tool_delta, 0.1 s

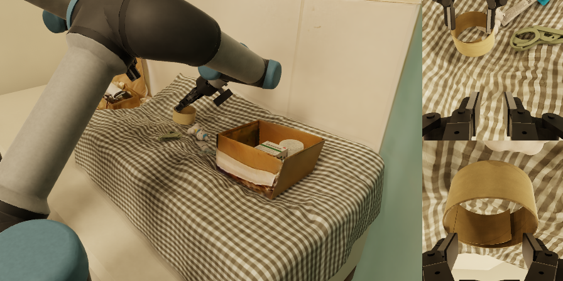R -95 462 1095, -67 69 28, -42 -3 -91, 56. L -264 358 1114, 54 82 -19, -33 0 -94, 22. Camera 699, 0 48 88, 100 0 0

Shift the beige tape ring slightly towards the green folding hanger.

R518498521500499499501 L500500500500500500501
